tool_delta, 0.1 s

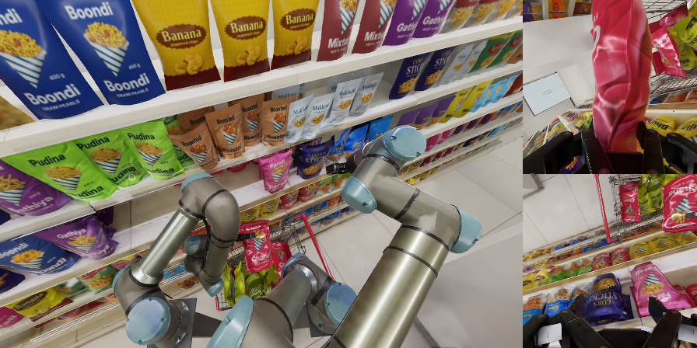R 279 547 454, -3 87 48, -100 0 -7, 87. L -77 989 400, 78 53 34, -62 75 25, 53. Camera 972, -1 77 63, 100 2 0

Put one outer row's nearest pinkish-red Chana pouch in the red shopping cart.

L553509506497514498461
